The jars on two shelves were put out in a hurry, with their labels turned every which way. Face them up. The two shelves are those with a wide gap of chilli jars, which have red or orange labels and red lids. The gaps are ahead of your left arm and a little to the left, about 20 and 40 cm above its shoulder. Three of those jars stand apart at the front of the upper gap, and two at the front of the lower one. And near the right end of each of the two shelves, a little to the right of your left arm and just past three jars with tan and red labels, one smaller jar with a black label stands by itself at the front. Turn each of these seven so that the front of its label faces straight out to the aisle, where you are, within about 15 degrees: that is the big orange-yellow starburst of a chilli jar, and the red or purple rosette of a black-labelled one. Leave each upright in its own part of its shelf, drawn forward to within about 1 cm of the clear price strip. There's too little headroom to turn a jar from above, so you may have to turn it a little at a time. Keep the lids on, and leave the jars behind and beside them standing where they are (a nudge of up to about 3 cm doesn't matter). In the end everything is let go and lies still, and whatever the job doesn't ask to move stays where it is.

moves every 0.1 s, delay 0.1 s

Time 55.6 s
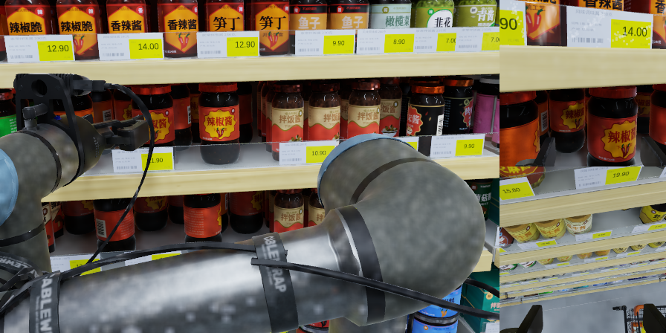C516 R750589434500587549600501497088 L451534435516497599599499484076

L489500497500479500500
L490500499500479500500
L490500499500479500500
L490500499500479501500
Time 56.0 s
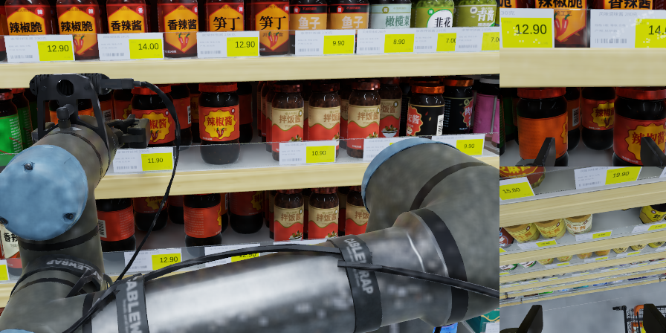C516 R750589434500587549600501497088 L447534434490497599599499510076

L490500499500478500500
L491500500500479500500
L491500500500479500500
L492500499500482501500
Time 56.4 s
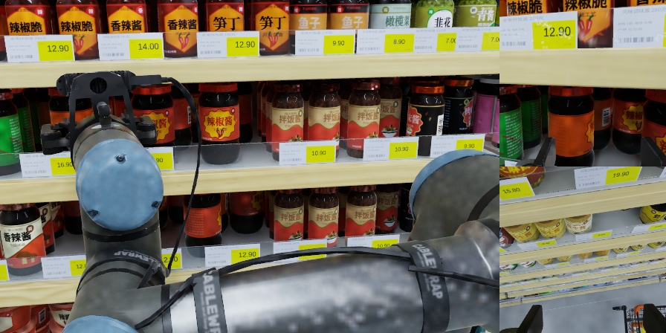C516 R750589434500587549600501497088 L443534433464498593593499536076

L494501499500484500500
L496501499500489500500
L498501500500492500500
L499500500500497500500
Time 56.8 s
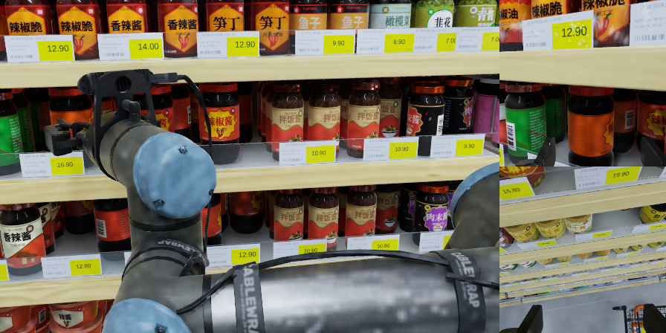C516 R750589434500587549600501497088 L441534433447497585585500553076

hold
hold
hold
hold
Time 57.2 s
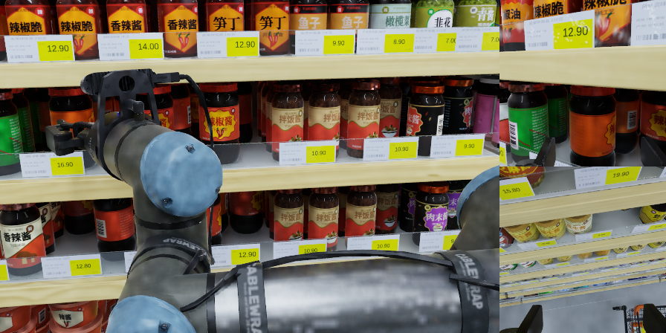C516 R750589434500587549600501497088 L441534433446498584584499554076

L497500504
L494500510
L492500514
L492500515
L495500509
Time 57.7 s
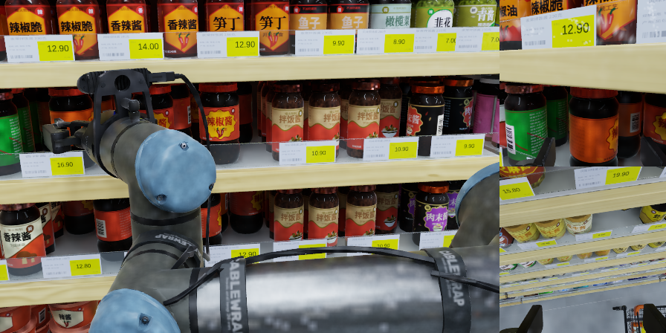C516 R750589434500587549600501497088 L438534436446498584584499554076

L494499510
L494499511
L491499515500501500500
L492500514
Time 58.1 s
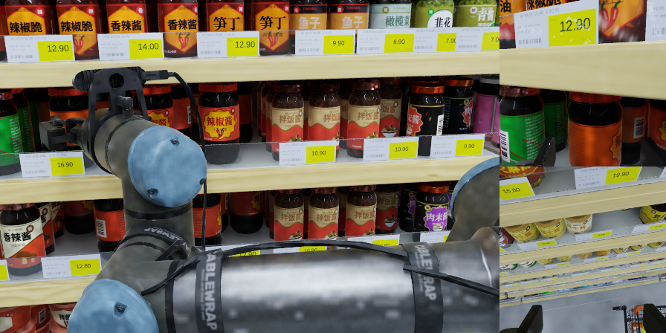C516 R750589434500587549600501497088 L436534440446498584584499554076

L491500514
L492500515
L492500515
L494500512
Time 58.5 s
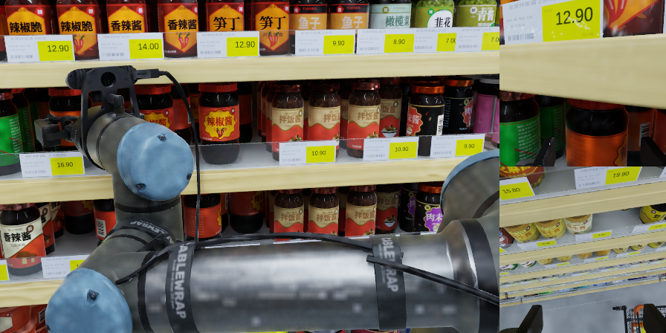C516 R750589434500587549600501497088 L432534445446498584584499554076

L494500511
L493499512
L492499514
L493500514
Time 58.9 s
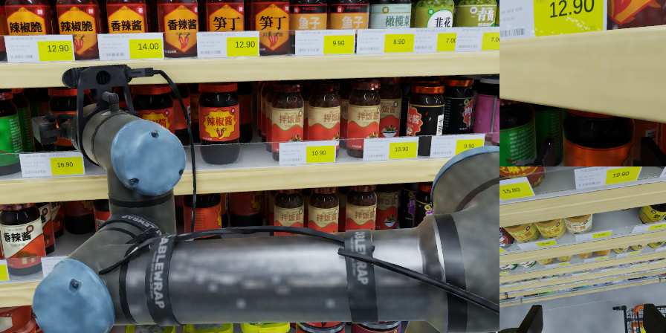C516 R750589434500587549600501497088 L430534449446498584584499554076

L494500511
L495500510
L497499506500500501478
L499500503500500501478
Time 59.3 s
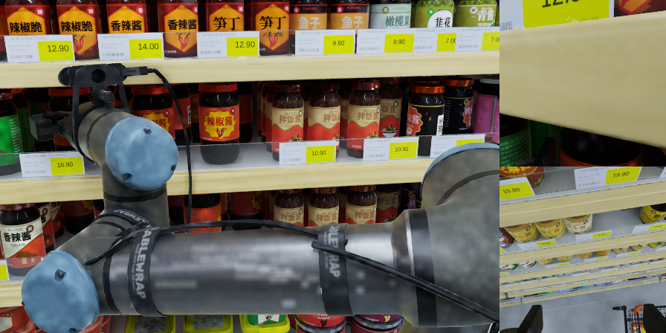C516 R750589434500587549600501497088 L427534453446498584584499554076

L501498500500505500479
L502497500500510500487
L503497499500517500487
L504498499500520500487
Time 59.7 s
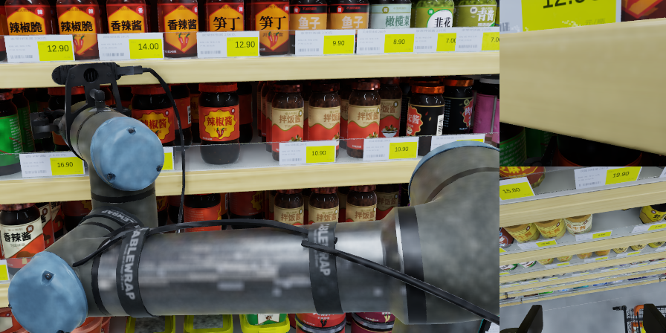C516 R750589434500587549600501497088 L428533454453498588588499547067

L504499498500522500490
L505499498500522500490
L505500497500522501490
L505499497500522501490
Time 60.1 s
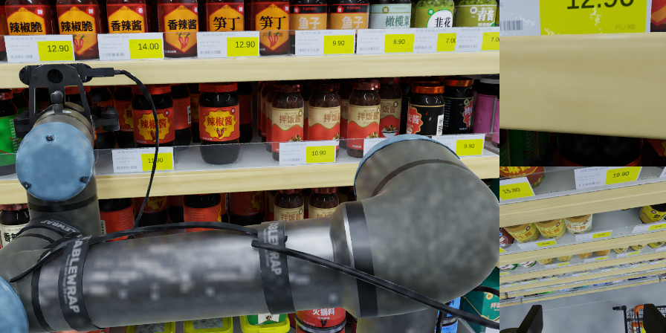C516 R750589434500587549600501497088 L429533453478498598598499522067

L504500497500522500490
L504500497500522500490
L504500497500522500490
L504500497500522500490
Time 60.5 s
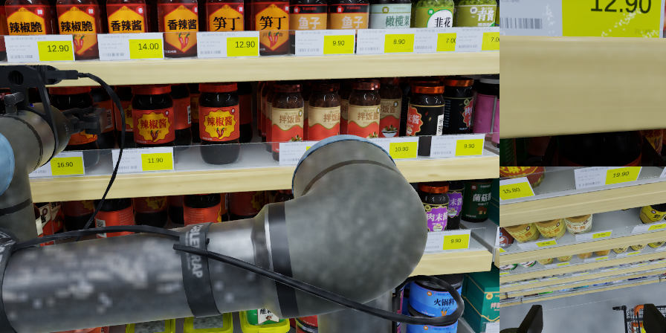C516 R750589434500587549600501497088 L431533452506498600600500494067

L503501498500518500490
L503503499500515500490
L502503500500508500514
L501502500500505500509
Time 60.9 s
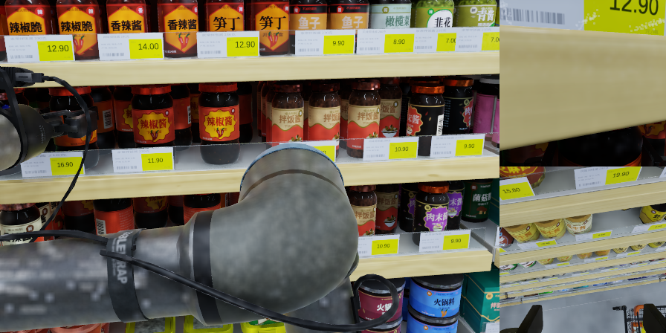C516 R750589434500587549600501497088 L432533451528497596596500472067

L500501501500497500509
L499500501500492500500
L499500501500484500500
L498499500500481500500
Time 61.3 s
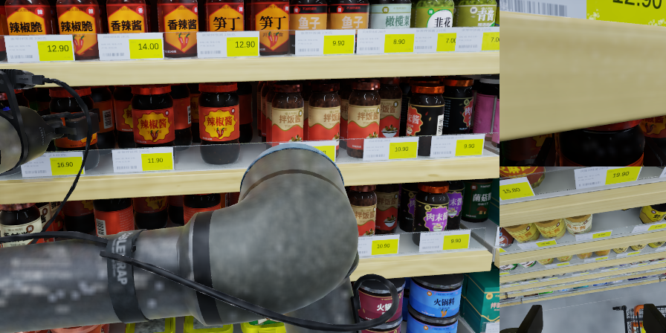C516 R750589434500587549600501497088 L431534452523497597597499477076

L498500500500479500500
L498500500500480500500
L498500500500480500500
L498500500500480500500
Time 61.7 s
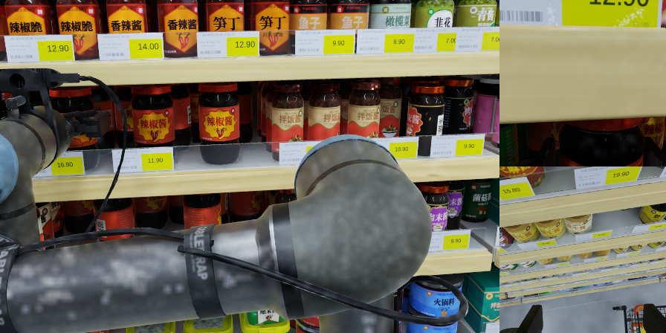C516 R750589434500587549600501497088 L430534452498498600600499502076

L498500500500479500500
L499500500500479500500
L499499499500480500500
L499500499500480500500
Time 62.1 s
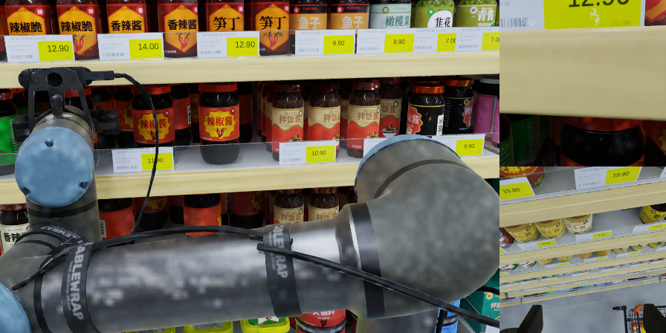C516 R750589434500587549600501497088 L429534451472498596596499528076

L499500499500480500500
L499500500500479500500
L499500499500483500500
L499500499500486500500
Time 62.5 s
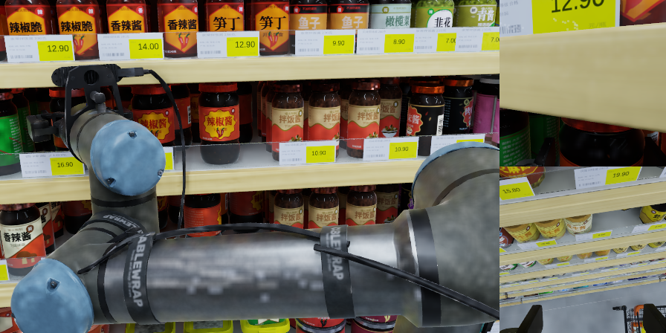C516 R750589434500587549600501497088 L428534451449498586586499551076

L500501499500493500478
L501500501500496500478
L502499501500504500479
L502497501500509500487
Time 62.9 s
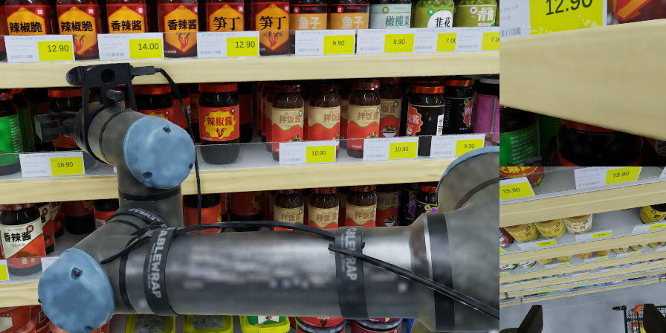C516 R750589434500587549600501497088 L428534451441498581581499559067

L502497501500516500487
L502498501500518500487
L503499501500520500490
L504499501500520501490
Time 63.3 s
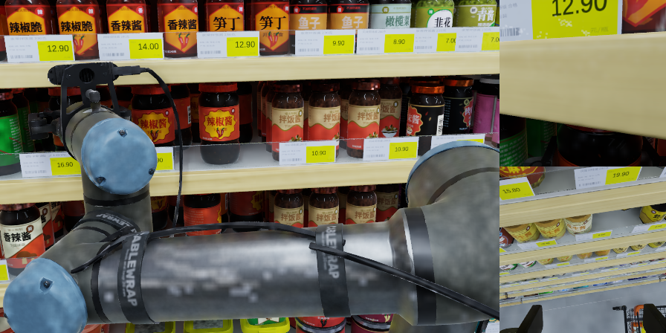C516 R750589434500587549600501497088 L429533451454498589589499546067

L503499500500521501490
L503500500500521501490
L503500500500521500490
L503500500500520500490
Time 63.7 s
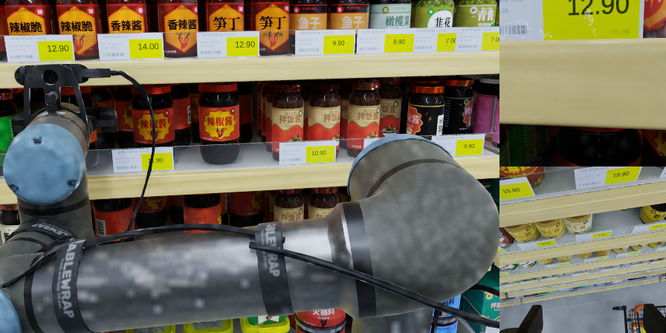C516 R750589434500587549600501497088 L430533452482498598598500518067

L503500500500520500490
L503500500500520500490
L503500500500521500490
L503500499500521500490
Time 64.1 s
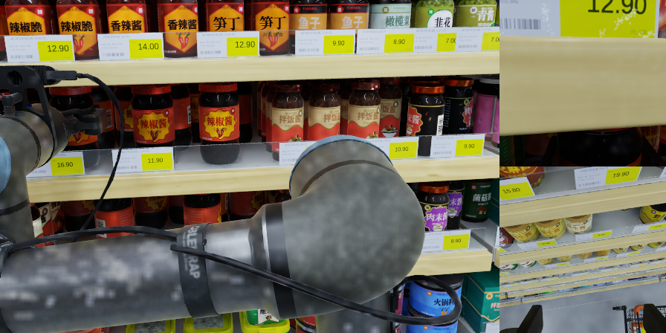C516 R750589434500587549600501497088 L431533452507498600600500493067

L502501499500516500490
L502502500500511500490
L502502500500508500490
L501502500500505500490
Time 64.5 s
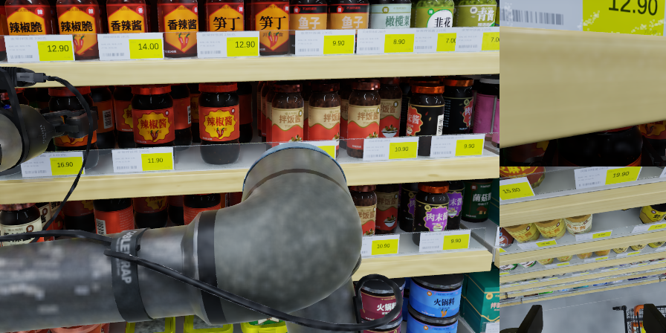C516 R750589434500587549600501497088 L432533451526497597597500474067

L501501500500503500514
L501501501500501500509
L501500501500501500509
hold
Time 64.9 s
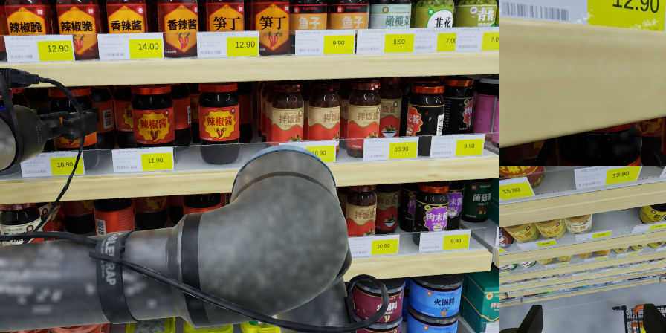C516 R750589434500587549600501497088 L432534451529498596596500470075

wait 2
L497501490
L493501480
L485501459
L481501447
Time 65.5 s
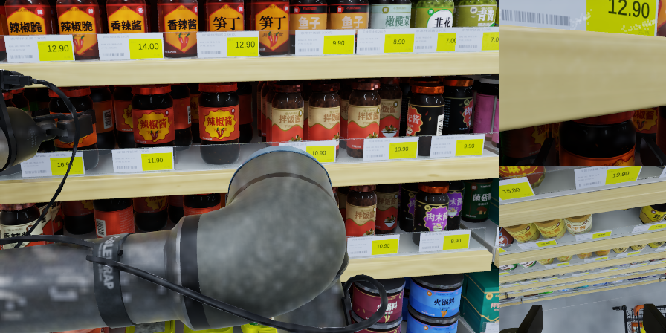C516 R750589434500587549600501497088 L431534447530497595595500470076

L485507445500496500500
L492513453500493500500
L506524469500488500500
L514530479500485500500
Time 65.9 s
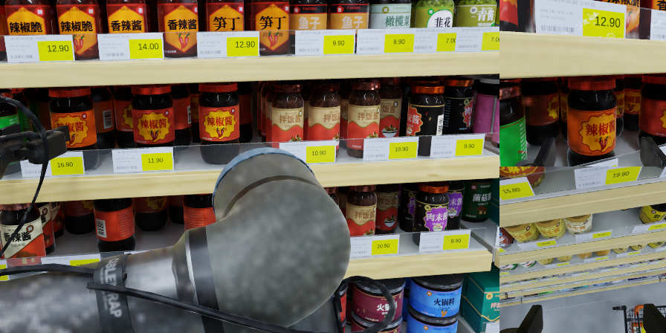C516 R750589434500587549600501497088 L427537429525497597597499475076

L525539493500480500500
L529542499500478501500
L533544504500477501500
L532544504500478501500
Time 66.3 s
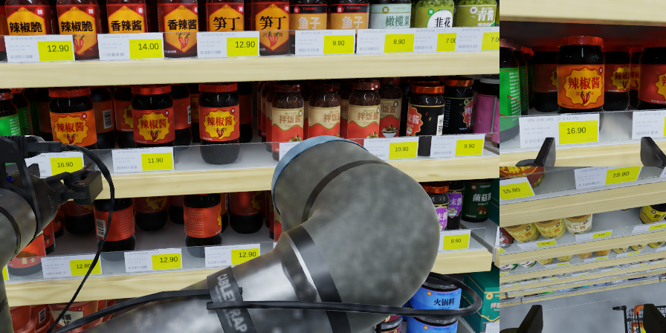C516 R750589434500587549600501497088 L435551426501497600600499499076

L532544504500478500500
L532545504500478500500
L528542508500478500500
L524540513500479500500
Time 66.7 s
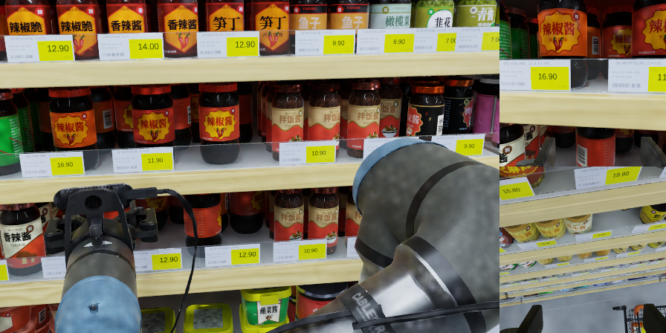C516 R750589434500587549600501497088 L447567428473498596596499527076

L514528517500486500500
L507517518500491501500
L499506514500497501500
L498504511
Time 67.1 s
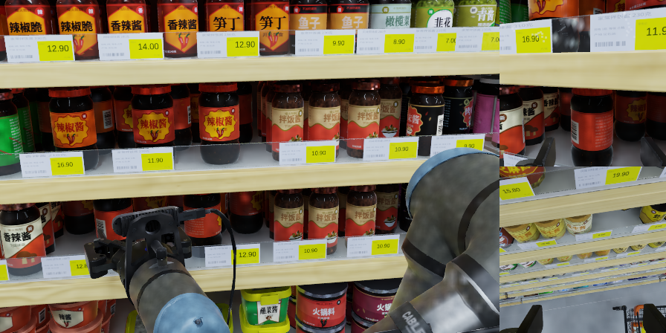C516 R750589434500587549600501497088 L451576433458497591591500542076

L497501505
L499500502
hold
hold
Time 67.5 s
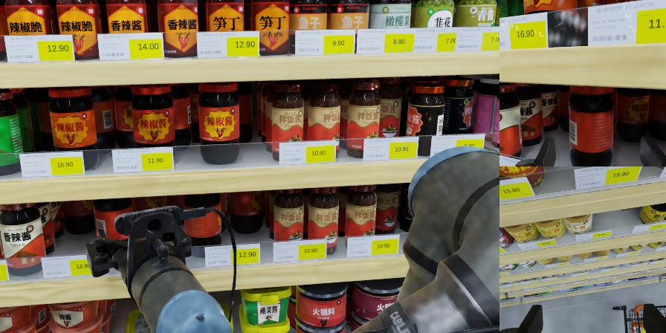C516 R750589434500587549600501497088 L451577436457497590590500543076

hold
L498500504500504500500
L495500507500508500500
L492499511500513500500
L492499513500514500500
L492500513500514500500
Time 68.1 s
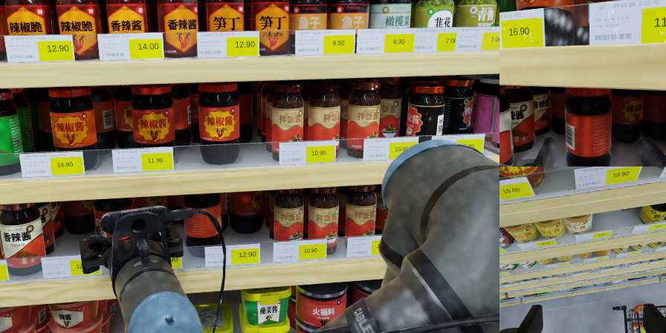C516 R750589434500587549600501497088 L449577439467497594594500533076

L492500513500514500500
L491500512500515500500
L491500512500515500500
L491501512500514500500
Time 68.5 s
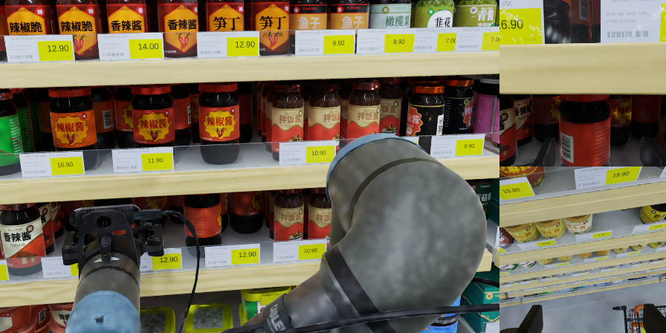C516 R750589434500587549600501497088 L445577443484497599599500516076

L492500513500514500500
L492500512500514499500
L494500513500512499500
L495501514500510499500
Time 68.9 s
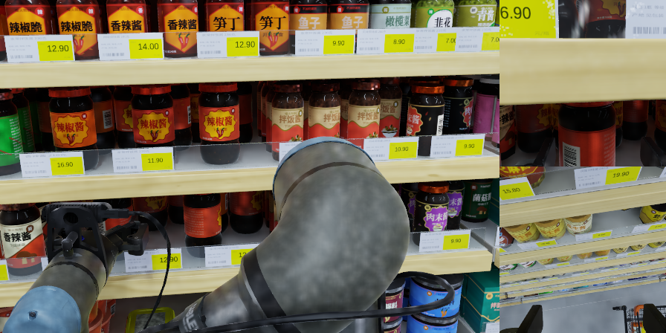C516 R750589434500587549600501497088 L442577447502497600600500498076

L496500517500509500500
L496500516500510500500
L497500512500507500500
L500501512500504500500
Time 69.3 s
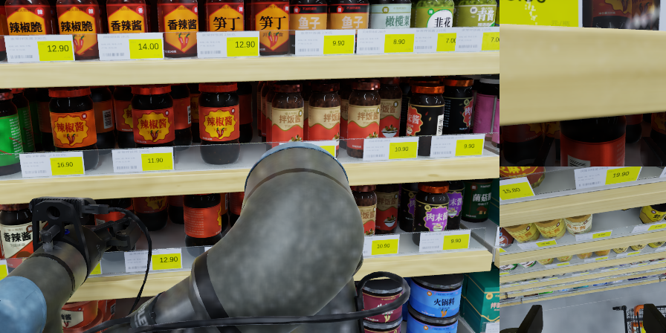C516 R750589434500587549600501497088 L441577453514498599599500486076

L502500513
L502500517
L501500514500501500500
L501500512
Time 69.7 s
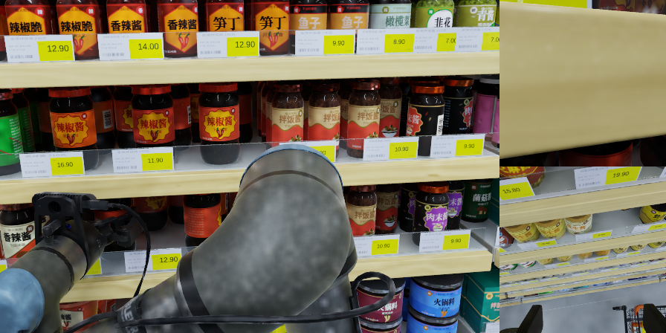C516 R750589434500587549600501497088 L441577457516498599599500484076

L501500509
L501500506500500500478
L500501503500501500478
L499499500500496500479
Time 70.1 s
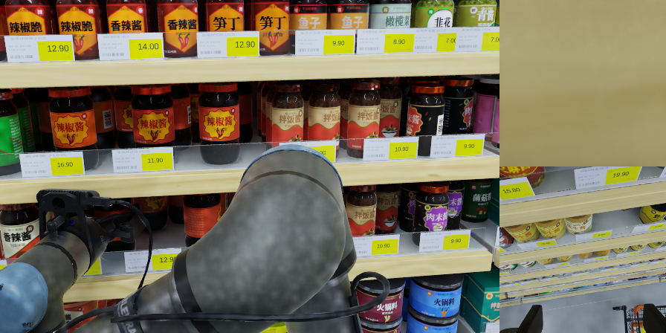C516 R750589434500587549600501497088 L441577460517498599599500483071

L498497500500492500487
L498497496500484500487
L498498494500481500487
L498499491500479500490
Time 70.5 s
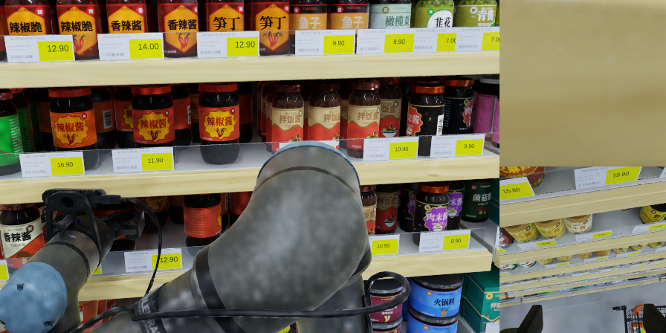C516 R750589434500587549600501497088 L441577460505498600600499495067

L497499491500479500490
L498499491500479500490
L499499491500479500490
L499499491500479501490
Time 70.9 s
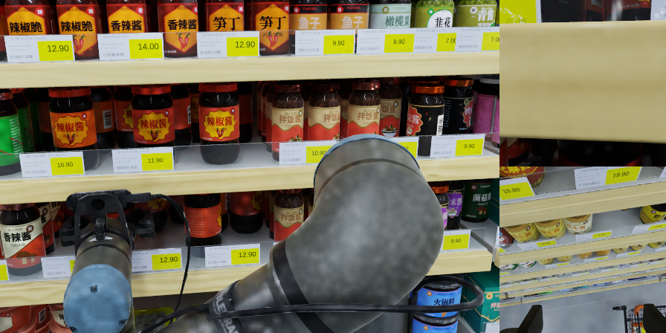C516 R750589434500587549600501497088 L440577456478498598598499522067

L499499491500480501490
L500499494500487501490
L500498495500487500490
L499499496500484500490
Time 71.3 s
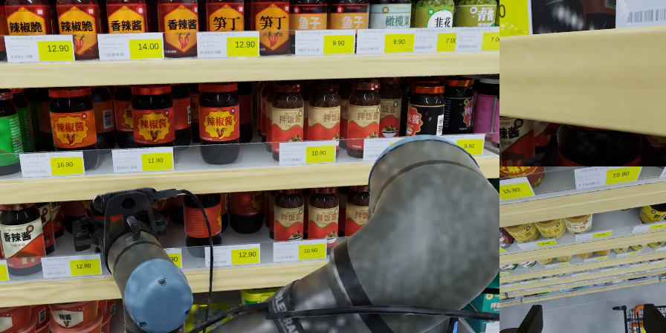C516 R750589434500587549600501497088 L439577454458498591591500542067

L500501497500483500490
L499503498500486500490
L500502499500492500514
L501501499500496500509
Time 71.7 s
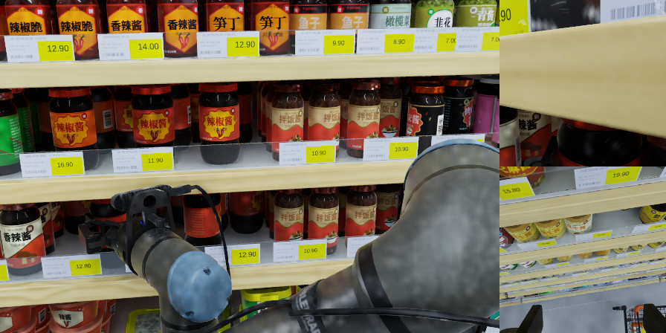C516 R750589434500587549600501497088 L439577453441498581581500559067

L501501500500504500509
L502500501500510500500
L502499501500517500500
L502499501500521500500
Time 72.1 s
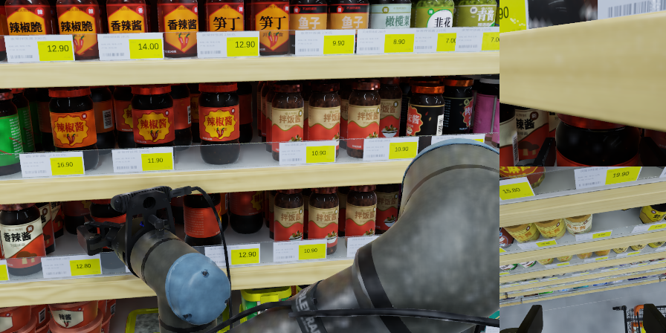C516 R750589434500587549600501497088 L439577453446498584584500554076

L502500501500523500500
L502500501500523500500
L502500501500522500500
L502500500500523500500
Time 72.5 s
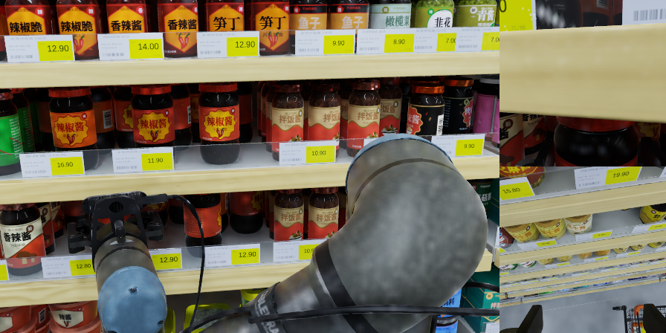C516 R750589434500587549600501497088 L440577453469498595595500531076

L502501500500523500500
L502500500500523500500
L503500500500522500500
L503500499500523500500
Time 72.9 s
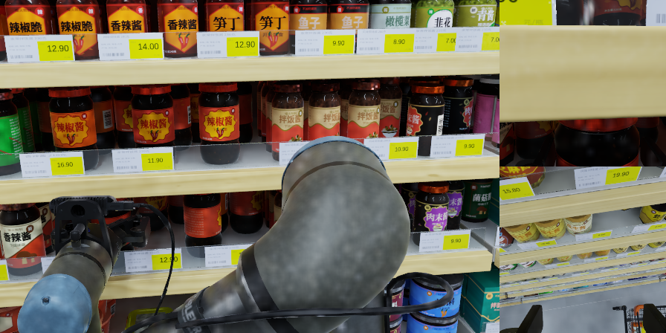C516 R750589434500587549600501497088 L442577454501498600600500499076

L502501499500523500500
L502501499500523500500
L503501499500519499500
L502500499500515500500
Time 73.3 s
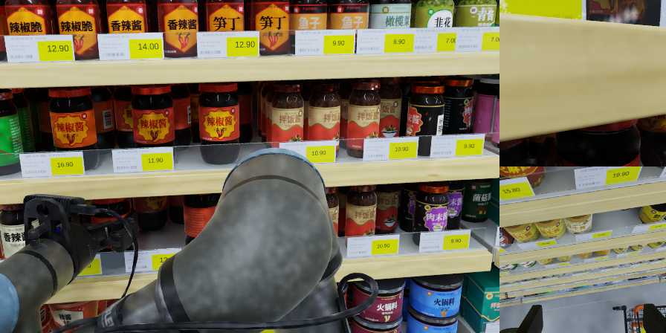C516 R750589434500587549600501497088 L443577453529498596596500471076

L501500500500509500478
L500500501500505500478
L500499501500496499479
L498497501500490499487
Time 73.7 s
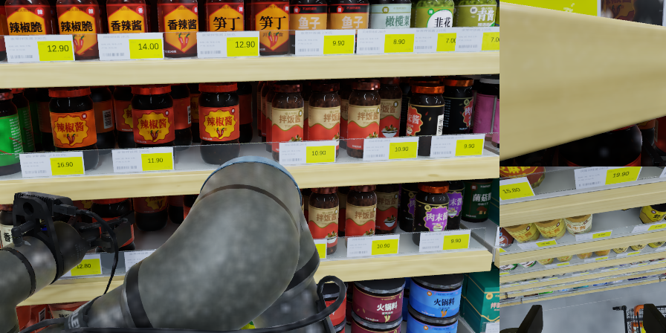C516 R750589434500587549600501497088 L443577453539498592592500461067

L498497501500482500486
L497498500500479501486
L497499500500477500490
L496499500500477500490
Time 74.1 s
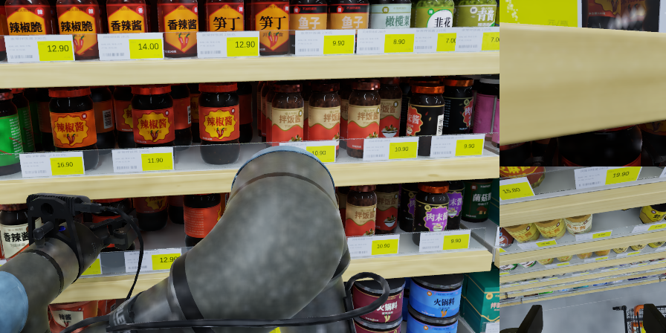C516 R750589434500587549600501497088 L442577453519497598598500481067

L497499500500477500490
L497499500500477500490
L498499500500477500490
L498499500500477500490
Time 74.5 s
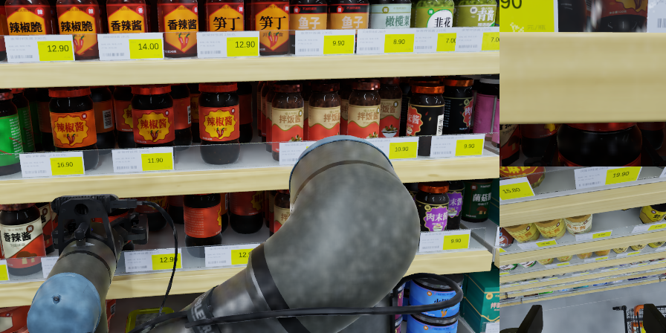C516 R750589434500587549600501497088 L441577453489498599599499511067

L498499499500477501490
L498499499500477500490
L498499499500477500490
L498499499500477500490
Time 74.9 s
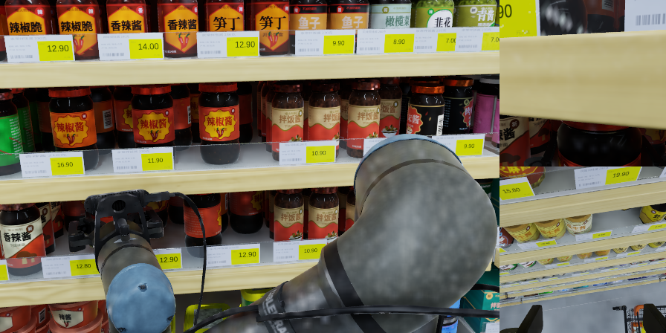C516 R750589434500587549600501497088 L440577453461498592592500539067

L498500499500483500490
L499501499500488500490
L500502499500492500490
L501501500500495501490
